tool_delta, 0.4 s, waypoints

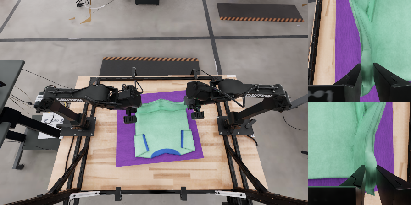R 163 673 312, -42 87 26, -10 -33 94, 11. L -92 674 298, 45 84 32, 7 32 -95, 12. Camera 928, -1 91 42, 100 1 0

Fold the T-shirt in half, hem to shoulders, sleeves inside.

R505478489496500498489 L506524490503500502488
